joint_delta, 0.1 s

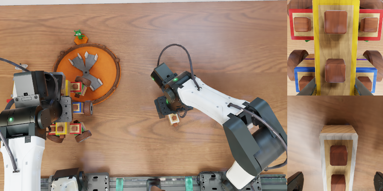R joints 36 106 64 -48 0 20, 255 -70 40, 1 0 -100, 26 -96 0, 74. L joints 5 60 59 -66 3 6, 226 272 212, 41 0 -91, 1 -100 0, 31. Camera 23 33 887, 32 0 -95, -1 -100 0

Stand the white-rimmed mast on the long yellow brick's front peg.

R502525480539500500501 L500500500500500500469
